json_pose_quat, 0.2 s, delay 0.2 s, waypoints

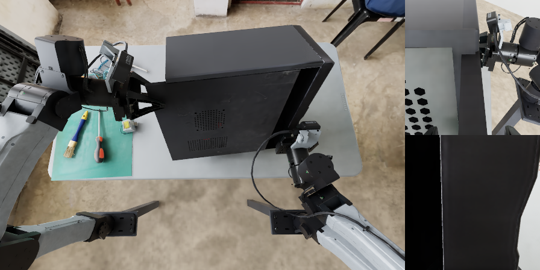R 314 -271 164, 97 0 -23, 2 -100 9, 30. L 323 100 331, 0 -97 -23, -93 -8 37, 37. Camera 134 4 711, 26 0 -97, -1 -100 0
{"right": {"position": [0.314, -0.271, 0.164], "rotation": [0.028, 0.784, 0.034, 0.619], "gripper": 0.030}, "left": {"position": [0.323, 0.100, 0.331], "rotation": [0.516, 0.650, -0.438, 0.347], "gripper": 0.037}}

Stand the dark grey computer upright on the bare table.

{"right": {"rotation": [0.032, 0.785, 0.040, 0.618], "gripper": 0.000}, "left": {"position": [0.324, 0.096, 0.328], "rotation": [0.506, 0.656, -0.437, 0.350]}}
